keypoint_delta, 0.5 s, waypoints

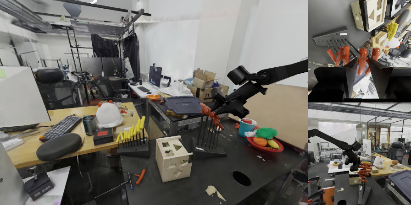R 308 245 531, -50 78 38, -82 -57 6, 26. Camera 539, 0 35 94, 100 -1 0

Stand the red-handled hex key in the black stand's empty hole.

R516475488504503499496498499
